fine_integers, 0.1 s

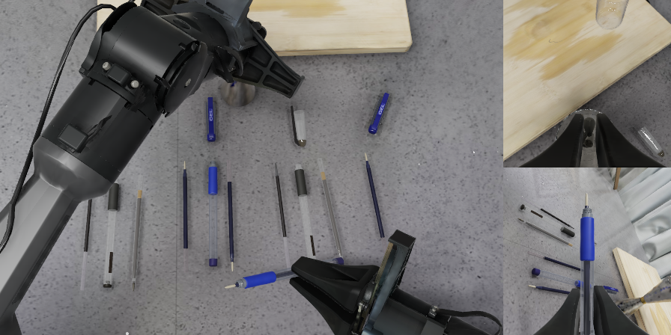R 242 -81 107, 51 81 -29, 67 -17 72, 9. L 479 -28 134, 52 -35 -78, -56 -83 0, 7. Camera 154 5 718, 30 -6 -95, -2 -100 6
24232,-8121,10692,-14600,-19595,-18165,905,47929,-2822,13417,26705,-8109,9455,745

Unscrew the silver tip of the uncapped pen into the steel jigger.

24233,-8121,10691,-14585,-19608,-18183,0,47678,-2406,12348,27037,-8195,8808,0
